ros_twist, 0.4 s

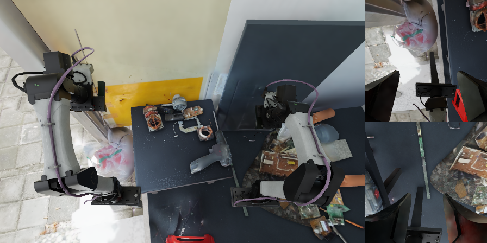R 289 -339 490, 38 3 -92, 7 -100 -1, 48. L 269 358 654, 46 2 -89, 2 -100 -1, 87. Camera -92 32 1255, 46 -1 -89, 1 -100 2

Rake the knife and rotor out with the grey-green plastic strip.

right_twist: {linear: {x: 0.011, y: 0.010, z: -0.109}, angular: {x: 0.00, y: 0.02, z: 0.03}}
right_gripper: {position: 0.048}
left_twist: {linear: {x: 0.000, y: 0.000, z: 0.000}, angular: {x: 0.00, y: 0.00, z: 0.00}}
left_gripper: {position: 0.087}
